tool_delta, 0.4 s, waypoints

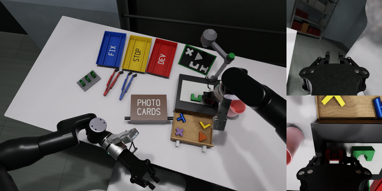R 284 774 288, 3 99 17, -98 0 19, 32. L 32 687 -29, 76 1 -65, -57 -46 -68, 20. Camera 855, 0 93 37, 100 0 0

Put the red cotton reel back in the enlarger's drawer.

R516506467500500501468 L501500501500500500501
